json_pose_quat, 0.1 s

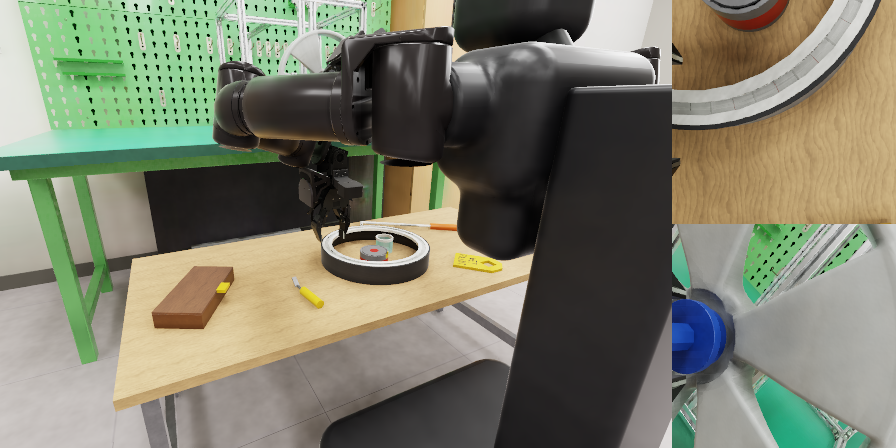R 677 11 175, 96 19 -20, -1 -72 -70, 48. L 447 118 -220, 0 0 -100, 1 100 0, 58. Camera -348 493 120, 85 -42 -33, -44 -90 0
{"right": {"position": [0.677, 0.011, 0.175], "rotation": [0.299, -0.740, 0.230, -0.557], "gripper": 0.048}, "left": {"position": [0.447, 0.118, -0.220], "rotation": [0.002, 0.003, 1.000, -0.002], "gripper": 0.058}}

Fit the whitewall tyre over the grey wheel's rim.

{"right": {"position": [0.647, 0.010, 0.173], "rotation": [0.298, -0.741, 0.223, -0.559], "gripper": 0.050}, "left": {"position": [0.443, 0.118, -0.255], "rotation": [-0.001, 0.000, 1.000, 0.000]}}
